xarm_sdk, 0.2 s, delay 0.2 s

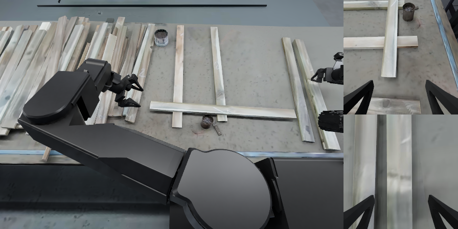R 551 -496 76, 43 -6 -90, -12 -99 1, 79. L 379 427 159, -3 -71 -71, -100 5 -1, 80. Camera -3 277 752, 45 1 -89, 1 -100 -1
right.set_servo_cartesian([551.2, -495.9, 76.2, 179.6, -25.5, -6.7])
right.set_gripper_position(674)
left.set_servo_cartesian([379.4, 427.0, 159.2, -179.2, -45.0, -93.7])
left.set_gripper_position(677)

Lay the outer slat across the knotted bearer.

right.set_servo_cartesian([553.3, -493.7, 70.3, 179.9, -25.2, -7.0])
right.set_gripper_position(687)
left.set_servo_cartesian([379.4, 427.0, 159.8, -179.2, -45.1, -93.6])
left.set_gripper_position(693)
